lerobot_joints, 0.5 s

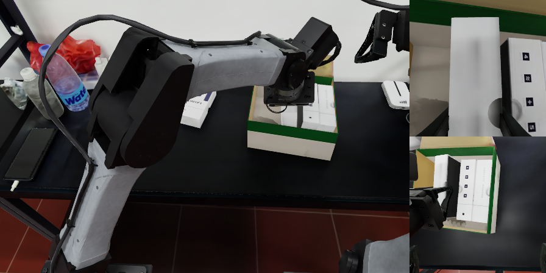R joints -20 83 93 -76 -19 -8, 313 -282 268, 48 17 -86, -7 -97 -23, 98. L joints -49 126 104 -33 -15 -39, 406 -164 103, 57 -26 -78, -15 -97 20, 36. Camera -83 -2 555, 62 6 -78, 5 -100 -3
{"right_j1.pos": -19.5, "right_j2.pos": 82.7, "right_j3.pos": 93.0, "right_j4.pos": -75.8, "right_j5.pos": -18.7, "right_j6.pos": -8.0, "right_grip.pos": 99, "left_j1.pos": -48.8, "left_j2.pos": 125.9, "left_j3.pos": 104.5, "left_j4.pos": -32.7, "left_j5.pos": -15.0, "left_j6.pos": -38.6, "left_grip.pos": 37}

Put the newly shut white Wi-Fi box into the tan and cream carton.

{"right_j1.pos": -19.5, "right_j2.pos": 82.7, "right_j3.pos": 93.0, "right_j4.pos": -75.8, "right_j5.pos": -18.7, "right_j6.pos": -8.0, "right_grip.pos": 100, "left_j1.pos": -48.8, "left_j2.pos": 125.9, "left_j3.pos": 106.7, "left_j4.pos": -33.7, "left_j5.pos": -14.5, "left_j6.pos": -37.5, "left_grip.pos": 52}
